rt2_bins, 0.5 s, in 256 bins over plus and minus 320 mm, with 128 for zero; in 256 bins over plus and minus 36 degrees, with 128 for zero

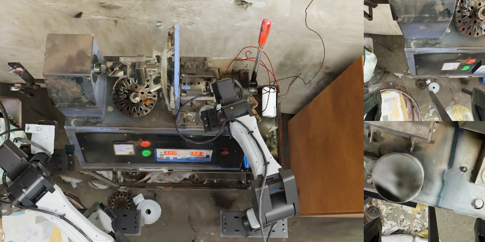R 318 -121 87, 18 8 -98, 23 -97 -4, 86. L 188 329 274, 56 -1 -83, 0 -100 2, 83. Camera 6 -4 1342, 24 0 -97, 2 -100 0

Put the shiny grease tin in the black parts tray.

0 137 141 127 125 128 128 32 128 128 128 128 128 128 36
